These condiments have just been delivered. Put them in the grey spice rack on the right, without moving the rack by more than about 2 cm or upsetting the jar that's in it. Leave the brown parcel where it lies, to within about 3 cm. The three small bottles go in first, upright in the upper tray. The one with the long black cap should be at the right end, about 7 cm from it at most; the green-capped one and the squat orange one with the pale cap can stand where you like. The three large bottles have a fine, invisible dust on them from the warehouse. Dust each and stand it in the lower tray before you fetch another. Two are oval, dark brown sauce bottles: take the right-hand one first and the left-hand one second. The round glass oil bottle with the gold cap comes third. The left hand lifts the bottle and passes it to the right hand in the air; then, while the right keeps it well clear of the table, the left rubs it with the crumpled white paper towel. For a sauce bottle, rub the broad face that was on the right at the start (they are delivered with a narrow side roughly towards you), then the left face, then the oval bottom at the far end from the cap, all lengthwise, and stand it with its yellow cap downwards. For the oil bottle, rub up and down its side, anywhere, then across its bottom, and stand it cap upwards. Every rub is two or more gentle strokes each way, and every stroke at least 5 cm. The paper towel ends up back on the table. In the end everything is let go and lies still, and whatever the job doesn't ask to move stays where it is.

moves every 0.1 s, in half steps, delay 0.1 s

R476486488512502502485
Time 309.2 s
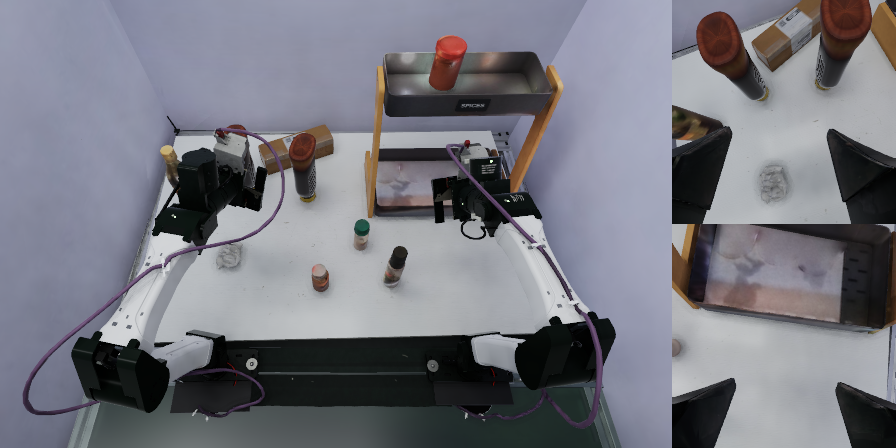C560 R577687372500572569599490511095 L449671382522540589595513470095

R451472478523502506485
R440462472531504507491
R434440473541506509500
R440434480547512510500
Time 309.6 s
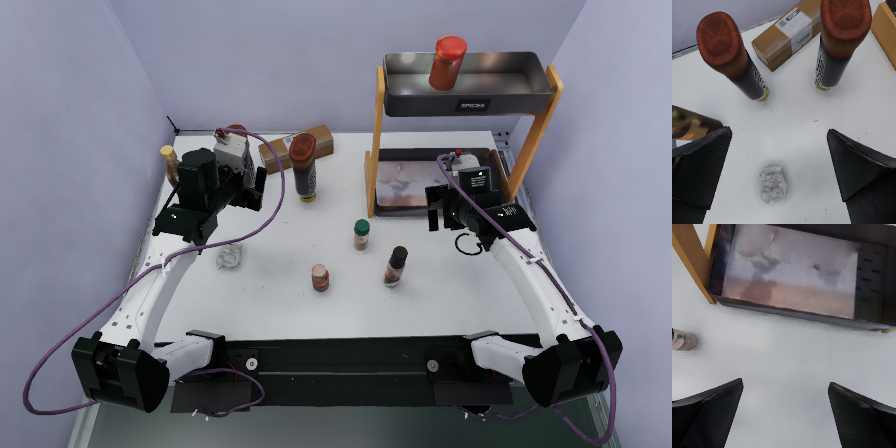C560 R569686367496568573599491514081 L449671382522540589595513470095

R440442480545514509500
R441446476545516509500
R443444476547520512500
R451446480547520512500
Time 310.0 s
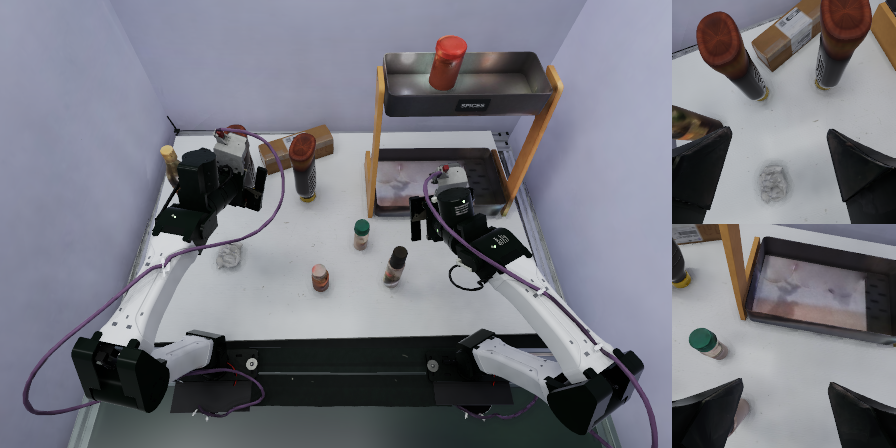C560 R557680361492554584599492514081 L449671382522540589595513470095

R455452476550524514500
R456458472556526515500
R471464479548524514500
R480476476550528516500
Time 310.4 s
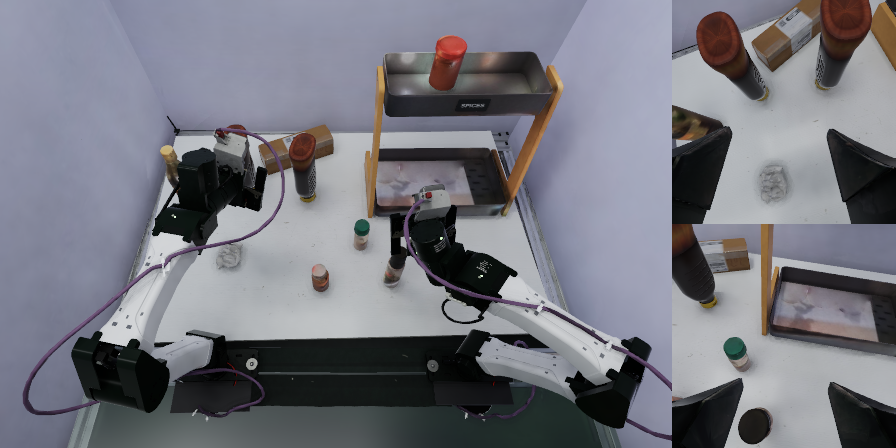C560 R543679352489534593599492514081 L449671382522540589595513470095

R490484476554532519500
R497516471552530519500
R503530472548528518500
R516518486539530519500
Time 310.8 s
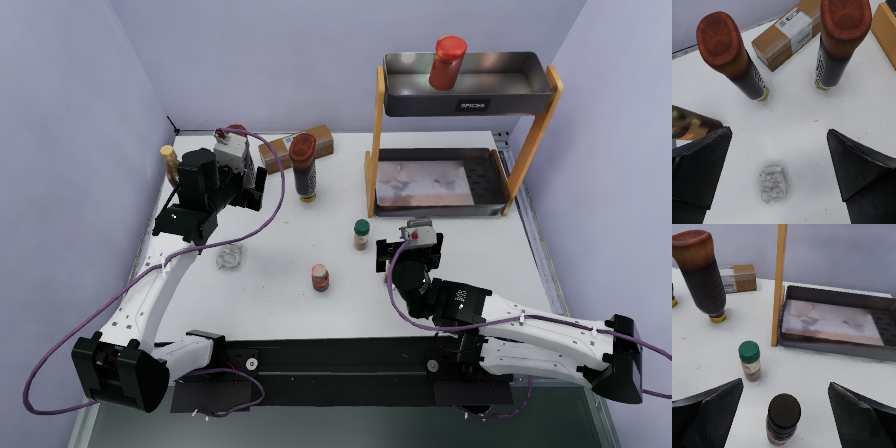C560 R539686347493515599599493508081 L449671382522540589595513470095

R517508497530528517500
R510504502522524516500
R509510506514520512500
R510516504509514508500
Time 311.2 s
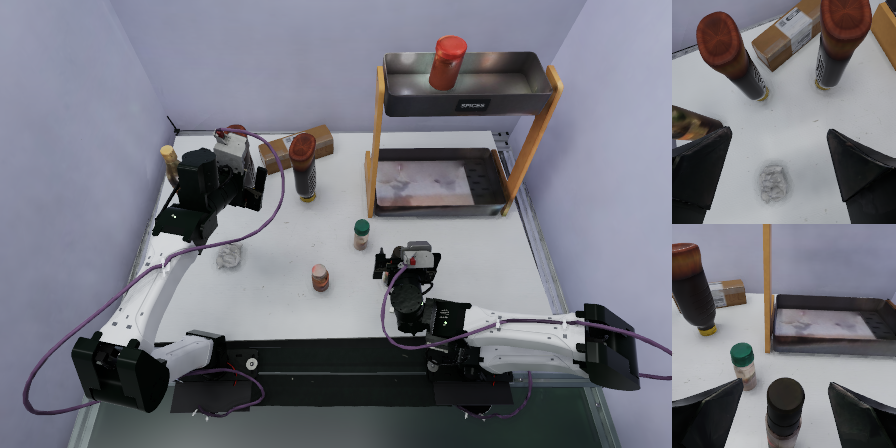C560 R540691347503504600600497497081 L449671382522540589595513470095

R508512501507510505500
R508510501506510503500
R508512501504508501500
R506512501504508499500
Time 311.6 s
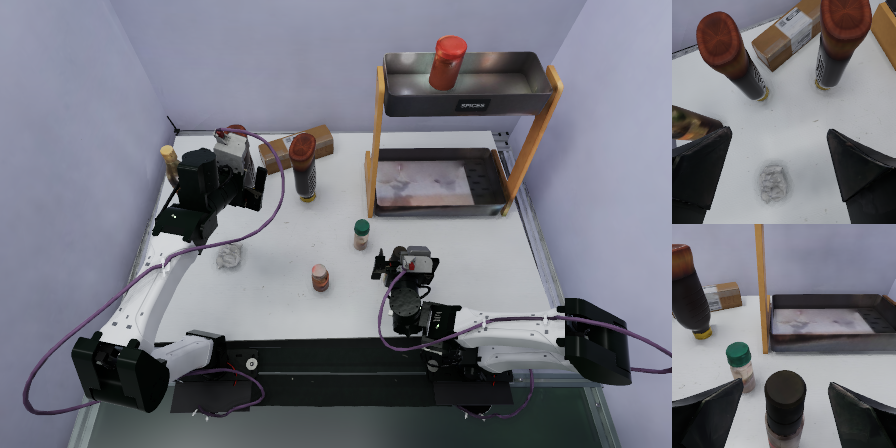C560 R540694348505502600600500495081 L449671382522540589595513470095

R508512499504508499500
R508514499504508499500
R508508499502508498500
R508502499502506500500
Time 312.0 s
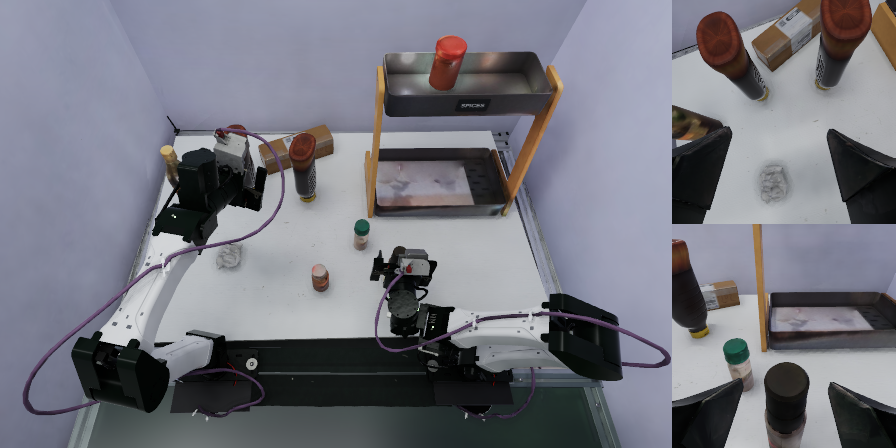C560 R540697348507501600600499493081 L449671382522540589595513470095

R506496499
R506496499
R506496499
R506498499
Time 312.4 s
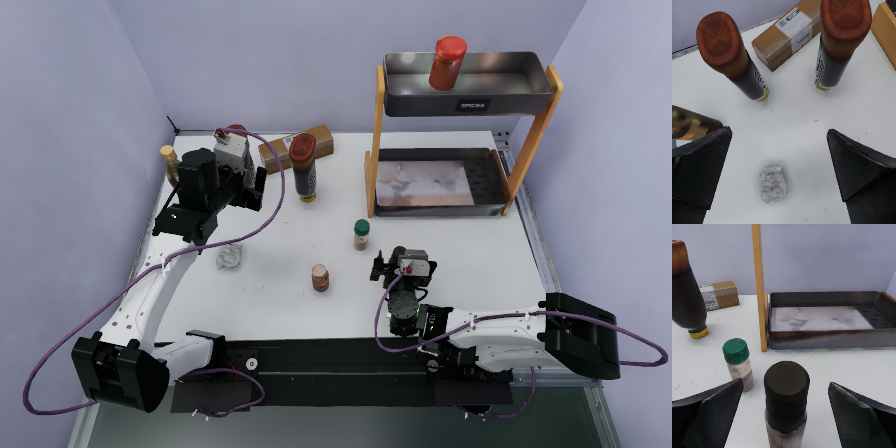C560 R541697348507501600600500493081 L449671382522540589595513470095

R506498499
R504498499
hold
hold
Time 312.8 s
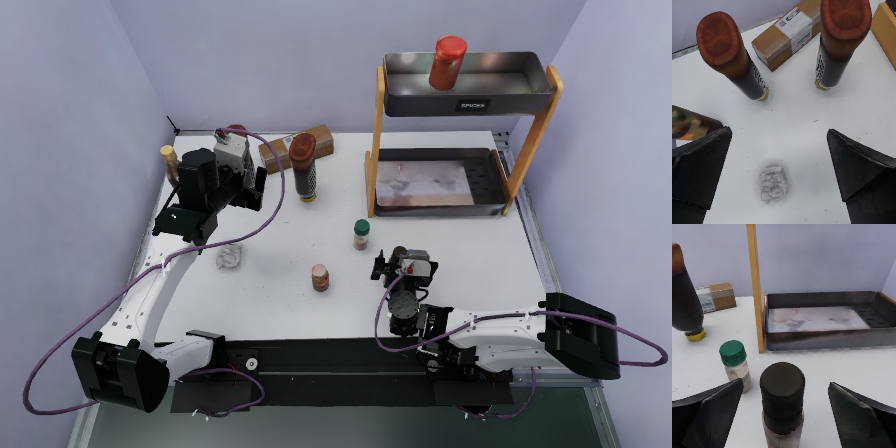C560 R541697348509500600600500491081 L449671382522540589595513470095

hold
hold
hold
R497522495
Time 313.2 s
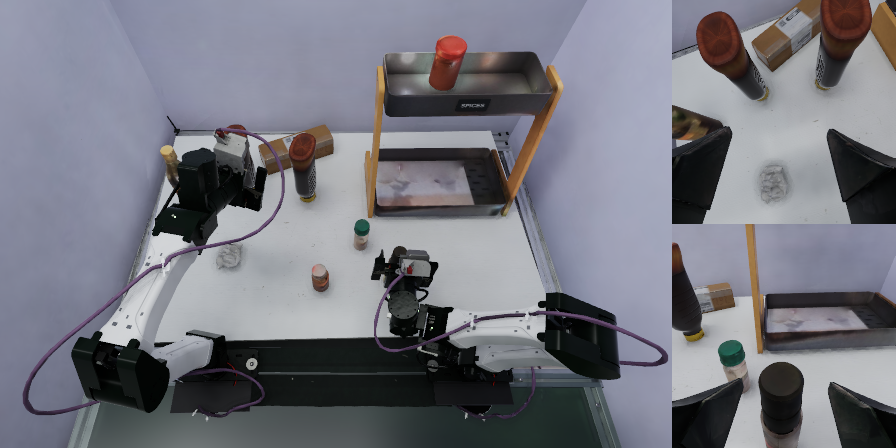C560 R542697348509500600600500491081 L449671382522540589595513470095

R497540493
R499542494
R503538496
R500526498503502509500
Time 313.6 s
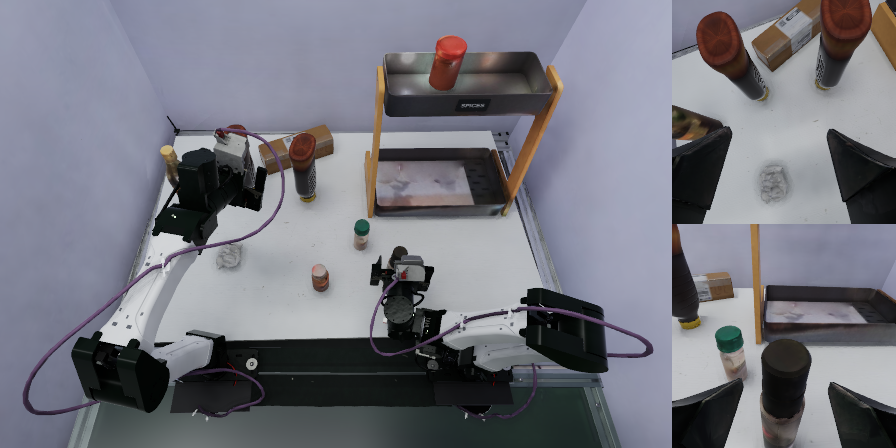C560 R541703347508501600600495492081 L449671382522540589595513470095

R500526500503500509500
R500526498503500507500
R500518500503500509500
R500508500503500509500
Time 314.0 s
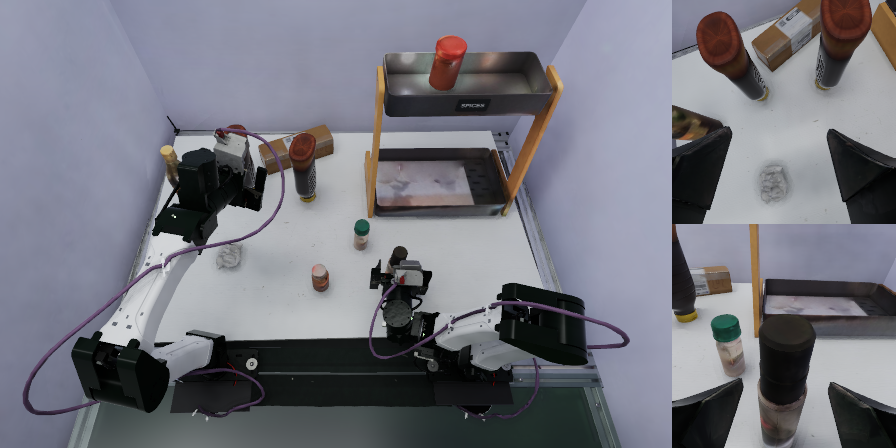C560 R541708347508501600600495492081 L449671382522540589595513470095

R500506500503500509500
R502510500501500506500
R502516500
R502516500
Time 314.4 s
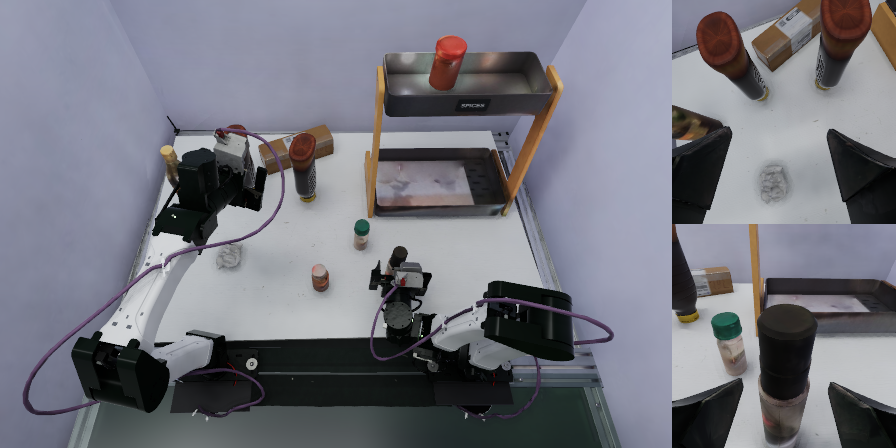C560 R541710347508501600600496492081 L449671382522540589595513470095

R502510500
R502504500501500506500
R502500500501500506500
hold
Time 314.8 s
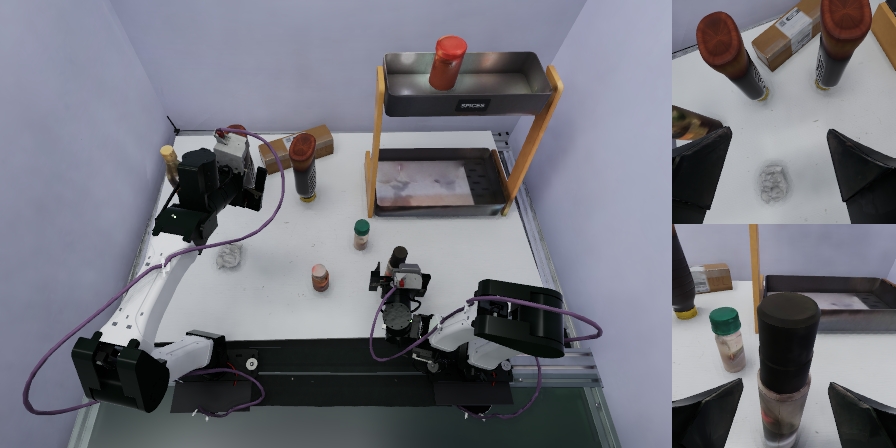C560 R541711347508500600600497492081 L449671382522540589595513470095

hold
hold
hold
hold
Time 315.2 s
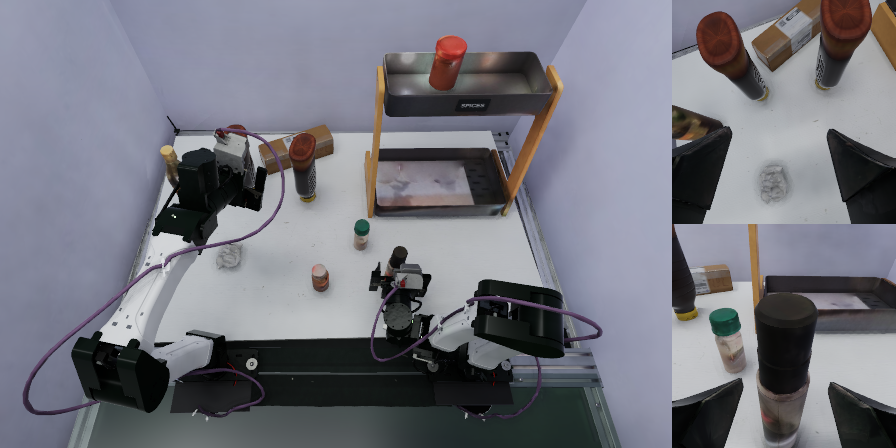C560 R541711347508500600600497492081 L449671382522540589595513470095

hold
hold
R498500500500500502460
R500500500500500500460
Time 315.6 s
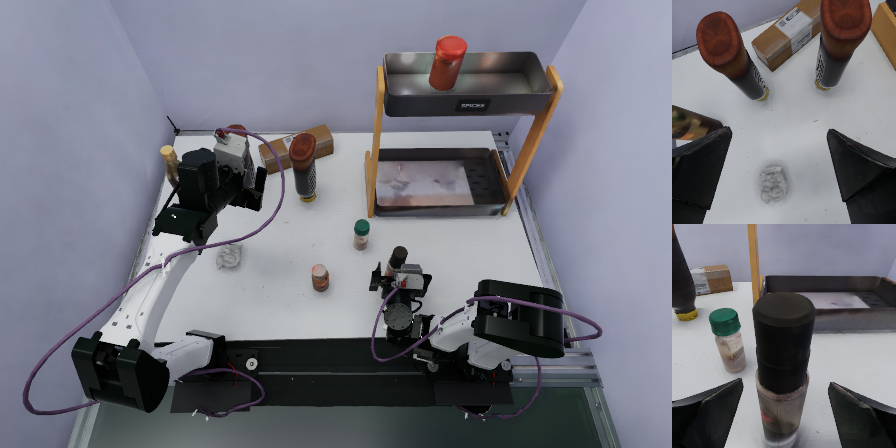C560 R541711347509500600600498491066 L449671382522540589595513470095

R500500500500500500460
R500500500500500500460
R500500500500500500464
R500500500500500498468
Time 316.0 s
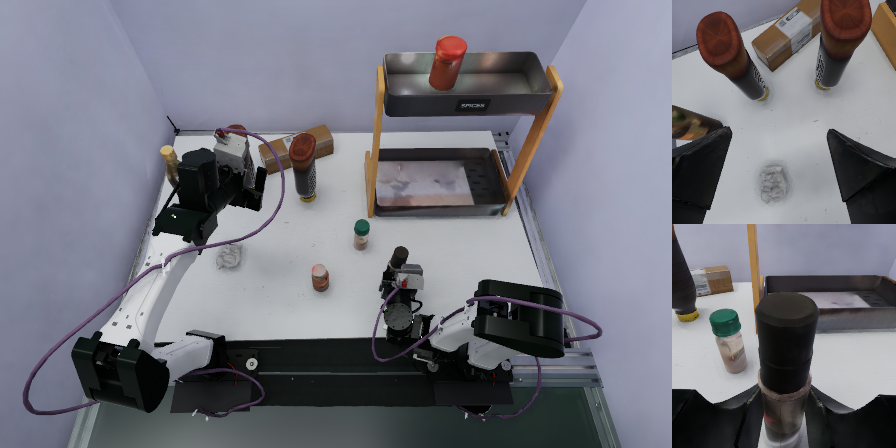C560 R541711347509500600600499491032 L449671382522540589595513470095

R500500500500500498468
R500500500500500500468
R500470500
R500440500
R508410511500502500490
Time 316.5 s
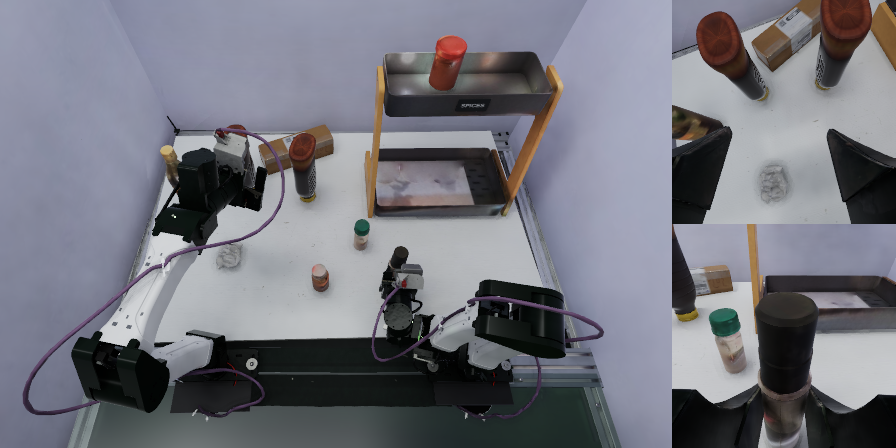C560 R542710346509501600600498491032 L449671382522540589595513470095

R512390526502506502490
R523388542501508496490
R534394552498508488490
R541392557496506485490
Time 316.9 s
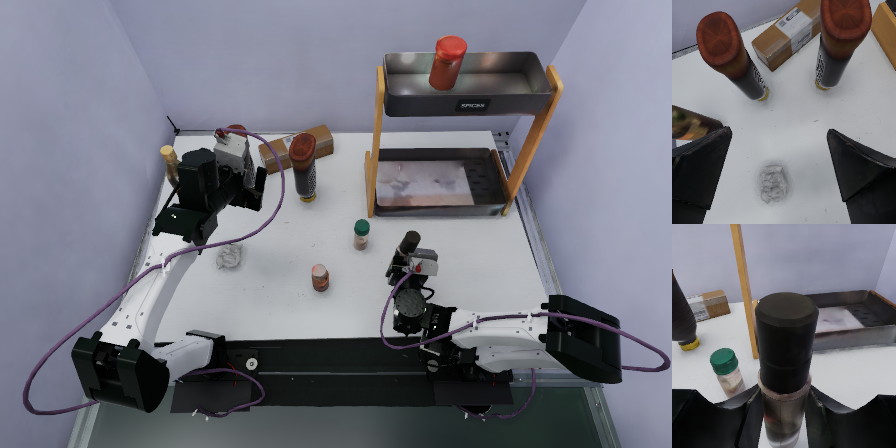C560 R547693351515499599599504485032 L449671382522540589595513470095

R543386560498504488490
R544380562498504489490
R546380564499502492490
R548376567499502492490
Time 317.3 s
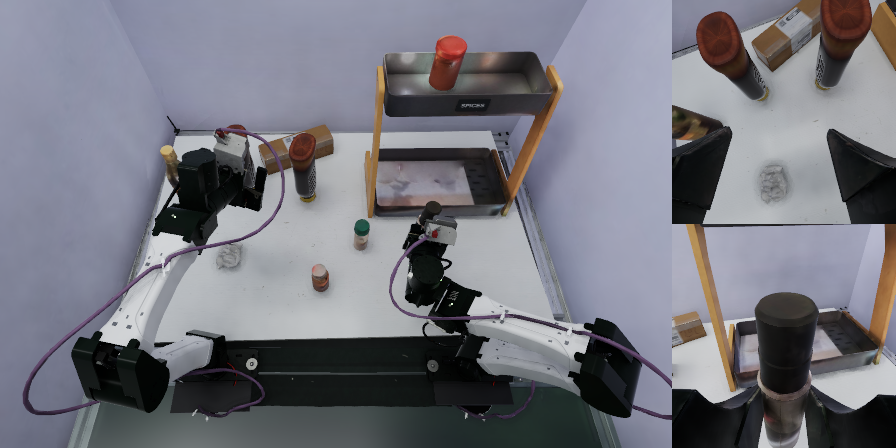C560 R557677361525499597597500475032 L449671382522540589595513470095

R550372567501500494490
R552366565503500496490
R552366567505500497490
R552368567505500497490
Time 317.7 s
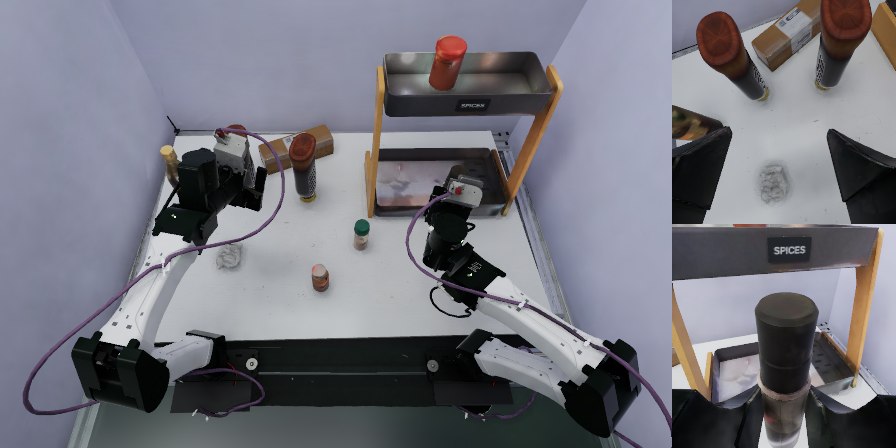C560 R569660371533499594594499467032 L449671382522540589595513470095

R554368568505498497490
R556362566506498499490
R558358564510498500490
R561356563512500500490
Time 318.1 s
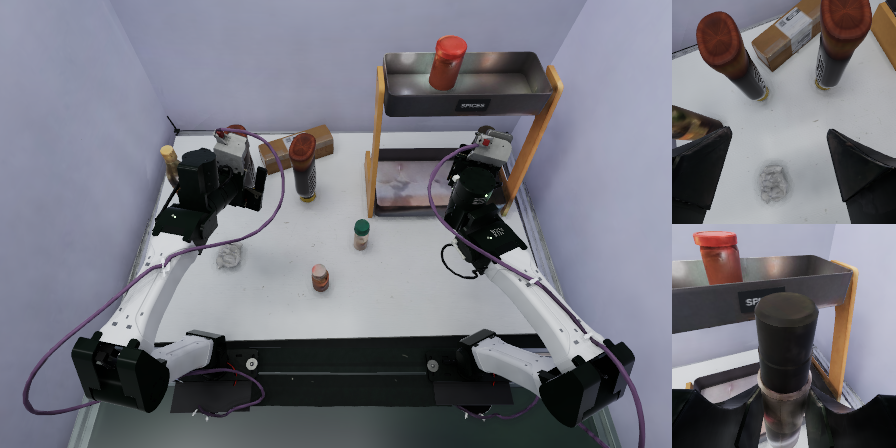C560 R581644382540500592592497460032 L449671382522540589595513470095

R561358563512500498490
R563358561512500498490
R564356557512500498490
R564356553515500496490
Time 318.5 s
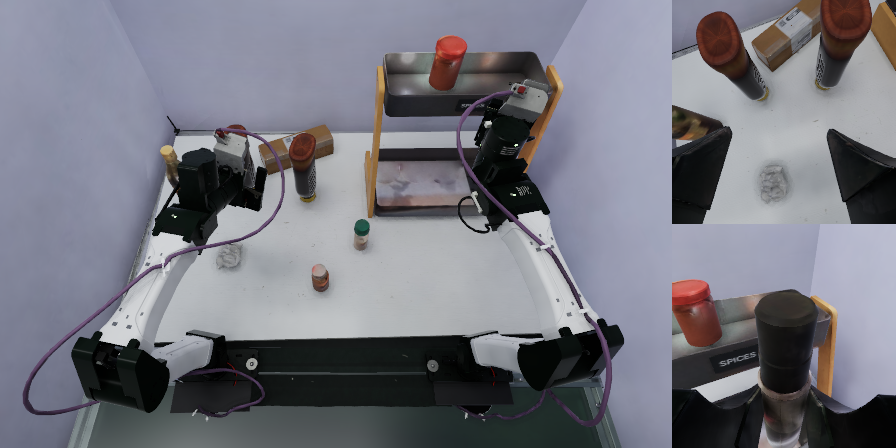C560 R593629394546499589589498454032 L449671382522540589595513470095

R565358549515500496490
R564364545517500495490
R564368543517500495490
R539400523515498494490
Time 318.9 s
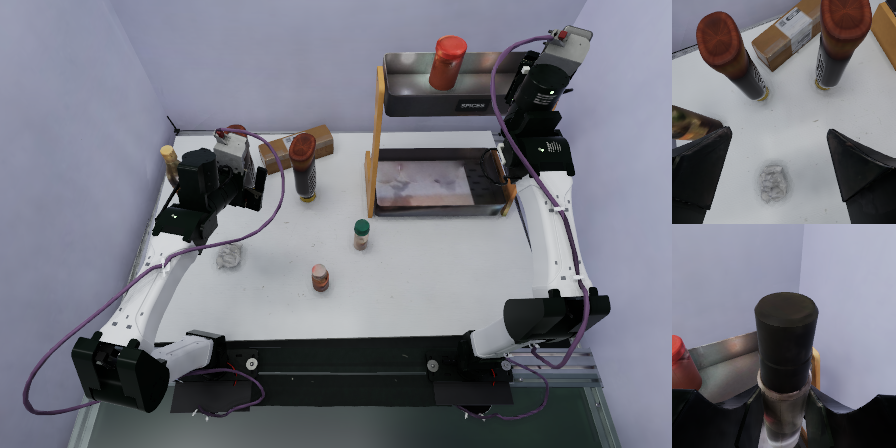C560 R606613404550497586586499450032 L449671382522540589595513470095

R515426505513494496490
R494450489509492495490
R488448484513492496490
R490438486517494495490
